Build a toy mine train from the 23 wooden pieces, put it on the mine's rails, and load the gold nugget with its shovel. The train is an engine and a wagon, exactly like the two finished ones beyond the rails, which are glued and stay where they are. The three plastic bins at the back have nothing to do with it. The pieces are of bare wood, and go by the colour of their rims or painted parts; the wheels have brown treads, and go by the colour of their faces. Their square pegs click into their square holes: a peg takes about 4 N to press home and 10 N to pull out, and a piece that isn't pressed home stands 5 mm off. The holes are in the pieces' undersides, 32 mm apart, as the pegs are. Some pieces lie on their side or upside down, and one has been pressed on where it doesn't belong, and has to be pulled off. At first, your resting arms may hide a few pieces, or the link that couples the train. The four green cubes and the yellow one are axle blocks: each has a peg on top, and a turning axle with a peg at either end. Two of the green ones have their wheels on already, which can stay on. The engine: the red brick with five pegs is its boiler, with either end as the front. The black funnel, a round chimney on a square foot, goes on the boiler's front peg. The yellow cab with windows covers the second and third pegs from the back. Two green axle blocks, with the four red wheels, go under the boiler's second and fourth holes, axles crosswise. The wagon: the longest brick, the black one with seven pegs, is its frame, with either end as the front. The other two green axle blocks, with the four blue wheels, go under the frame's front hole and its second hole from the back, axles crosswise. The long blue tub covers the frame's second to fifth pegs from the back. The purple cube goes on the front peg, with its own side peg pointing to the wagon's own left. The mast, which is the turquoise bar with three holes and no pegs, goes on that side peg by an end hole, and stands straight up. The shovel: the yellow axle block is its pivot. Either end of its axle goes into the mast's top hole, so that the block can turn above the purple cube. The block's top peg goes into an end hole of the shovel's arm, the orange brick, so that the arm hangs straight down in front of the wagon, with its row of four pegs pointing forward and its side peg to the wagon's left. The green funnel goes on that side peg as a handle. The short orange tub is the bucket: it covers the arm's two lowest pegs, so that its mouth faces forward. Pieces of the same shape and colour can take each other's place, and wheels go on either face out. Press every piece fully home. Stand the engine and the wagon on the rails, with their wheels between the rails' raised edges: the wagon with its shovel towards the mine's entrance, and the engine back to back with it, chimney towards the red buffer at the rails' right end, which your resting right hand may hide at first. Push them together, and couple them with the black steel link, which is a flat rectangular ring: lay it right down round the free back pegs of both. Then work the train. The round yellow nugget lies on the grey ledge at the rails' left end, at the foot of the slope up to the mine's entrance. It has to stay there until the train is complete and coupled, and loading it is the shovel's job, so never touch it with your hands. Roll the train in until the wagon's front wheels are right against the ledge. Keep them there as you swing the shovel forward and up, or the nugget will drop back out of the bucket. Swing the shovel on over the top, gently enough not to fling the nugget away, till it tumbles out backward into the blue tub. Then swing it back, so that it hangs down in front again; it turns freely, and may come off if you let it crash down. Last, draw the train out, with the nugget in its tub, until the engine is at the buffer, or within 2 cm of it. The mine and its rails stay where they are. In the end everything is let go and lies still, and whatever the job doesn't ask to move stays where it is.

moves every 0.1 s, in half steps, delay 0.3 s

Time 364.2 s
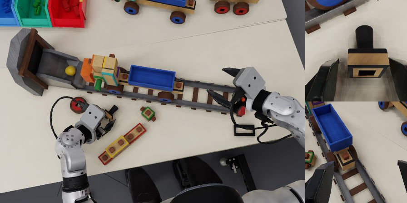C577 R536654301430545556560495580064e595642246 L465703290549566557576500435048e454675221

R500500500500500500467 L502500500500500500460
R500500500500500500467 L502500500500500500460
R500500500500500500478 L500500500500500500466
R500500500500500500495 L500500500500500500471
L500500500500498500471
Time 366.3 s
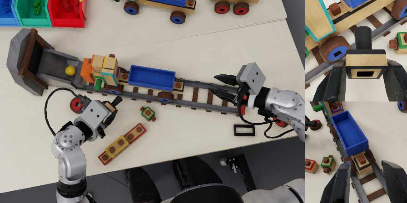C577 R534654300419540542551514585031e595645247 L472677292552556565572513432031e451671224

R489500492485486518500 L536450504527510499490
R489500492485486518500 L540454503529512499490
R486502489482484521500 L546452504535512500490
R480502486477480526500 L556450504540516501490
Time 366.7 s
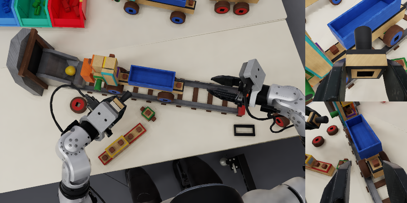C577 R532654299411533532542528587031e594647249 L480666292557544569566525429031e452672227

R478502486477480526500 L558458504542518502490
R472502487475480526500 L558468506542518502490
R468502486477480524500 L558474506540518501490
R476500487483486517500 L540486503526510503490
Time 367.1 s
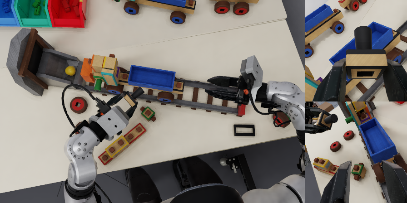C577 R530654298405524521530542586031e592650251 L488657293563529572561539431031e454674228

R474500487485486516500 L534496504524510502490
R468496486485486516500 L532504504522508502490
R464496487485484518500 L536504502524510500490
R475496489490488512500 L526504503516508501490
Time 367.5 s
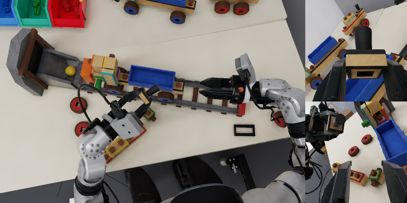C577 R527655297402513511517554582031e589653254 L496653293569514571555554436031e458677229

R479498490492490509500 L520508502512506500490
R481496491495492507500 L516514503508504499490
R479496490495492507500 L516518501506504499490
R479494490494492509500 L514518501506504501490
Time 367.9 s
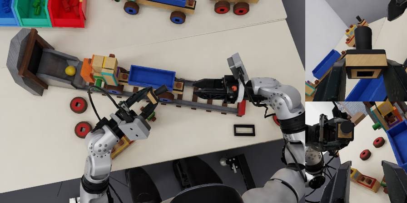C577 R523655296400506505508561579031e586655256 L501653294572505569552562441031e461679228

R479494490495492507500 L514518501506504501490
R481494491495492507500 L514516501506504499490
R485494491497494506500 L510512500
R490494490499494504500 L506508499
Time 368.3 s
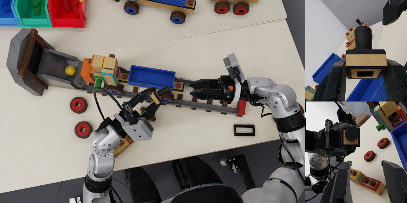C577 R521655296400503503504563577031e585657257 L503655294573502568551565443031e462680227

R492494490 L504504499
R492494490 L504504499
R492494490 L504504499
R491494492 L502504500
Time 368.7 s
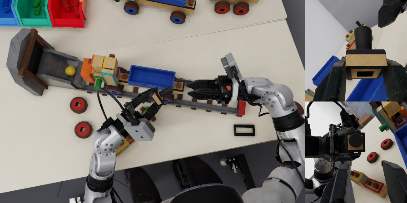C577 R519655295400501502502565576031e584657258 L504656294574500567550566444031e463681226

R493494493
R495496495
R498496498
R498498498
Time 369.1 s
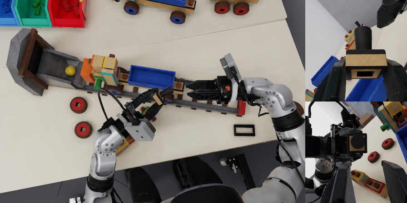C577 R519655295400501501501564576031e584657258 L504656294574500567550566444031e463681226

hold
hold
hold
hold
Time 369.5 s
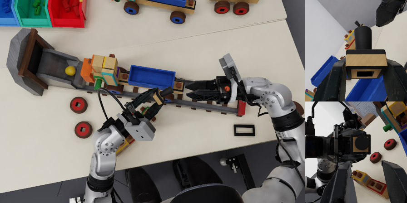C577 R518654294400500500500564577031e584657258 L504657294574500567550566444031e463681226

R496500501
R490500500
R484500499
R482500497
R484500497
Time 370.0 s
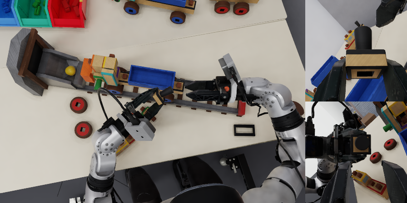C577 R518654294400500500500564577031e584657258 L504657294574500567550566444031e463681226

R485498495
R484498497498500500500
R482498497
R482500497
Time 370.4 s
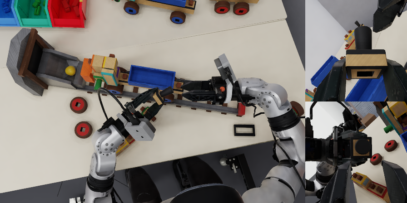C577 R515654294400500500500564577031e582658259 L504657294574500567550566444031e463681226

R485500495
R484500497
R482498497
R480500498
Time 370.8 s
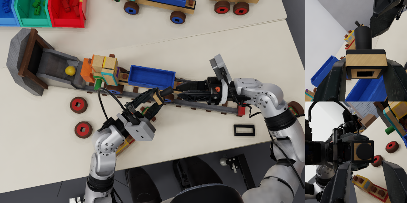C577 R513654294400500500500565576031e581659260 L504657294574500567550566444031e463681226

R482500499
R484500499
R486500499
R484498499
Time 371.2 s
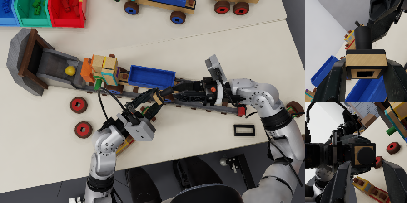C577 R510654294400500500500565576031e580660260 L504657294574500567550566444031e463681226

R482498499
R480498498
R484500499
R490500498
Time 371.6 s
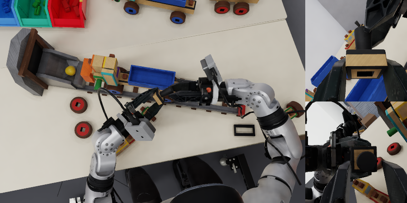C577 R507654294400501500501565576031e578660261 L504657294574500567550566444031e463681226

R496500499
hold
hold
hold
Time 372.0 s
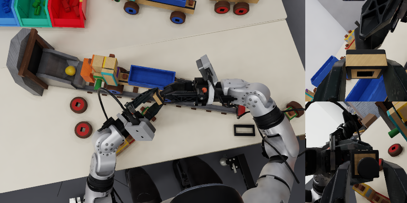C577 R505654294400500500500565576031e577661262 L504657294574500567550566444031e463681226

R498498500500498500470
R498498500500498500470
R500500500500500500483
R500500500500500500483
R500500500500500500483
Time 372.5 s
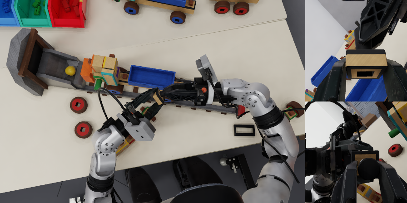C577 R505654293400500500500565576018e577661262 L504657294574500567550566444031e463681226

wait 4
L502500498500500500514
L502500498500500500514
L500500498500500500512
hold
hold
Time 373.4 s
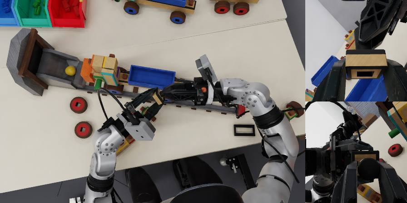C577 R505654293400500500500565576018e577660262 L504657294574500567550566444036e463681226

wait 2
L487500492
L475500479
L456496462
L446492450
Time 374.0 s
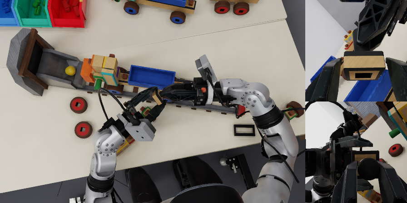C577 R505654293400500500500565576018e576661262 L504657294574501567550566444043e463681225

R497506495507494495490 L453494457496504497500
R492514490514488490490 L465498467491504496500
R484524485522480482490 L470506474483506493500
R482532485524474478490 L466516476475506491500
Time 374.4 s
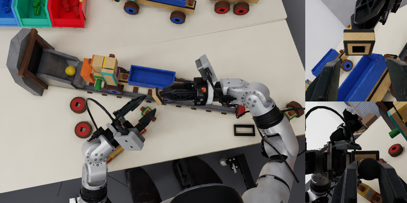C577 R505654293400501499500565576018e576660262 L497658288574502567550565443043e461681218

R481532482527472476490 L465518477471506491500
R481534482527472476490 L465522479469504490500
R479534480527472476490 L469522482467504490500
R481532482527472476490 L470522484467504490500
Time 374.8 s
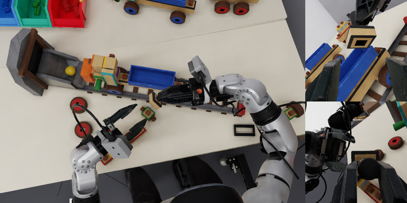C577 R502656291401510488495554584018e574657265 L492660283576507564550557435043e458680214

R481532482527472476490 L472522487469506490500
R481532482529472477490 L474522487469506490500
R481532482529472477490 L476522487469504490500e479478492
R482532485529472477490 L475522489467504490500e479478494
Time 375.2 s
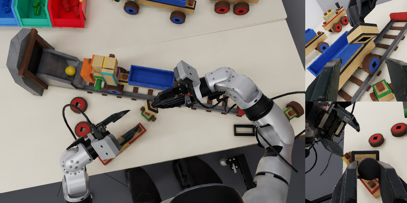C577 R499661287407526474486541590018e570653269 L487664280579515560550542424043e455677212

R482532485529472477490 L479522490467504490500
R482532485529474477490 L481522491468504488500
R482534485531474477490 L481522491467506490500
R484534485531472477490 L481520492469506490500
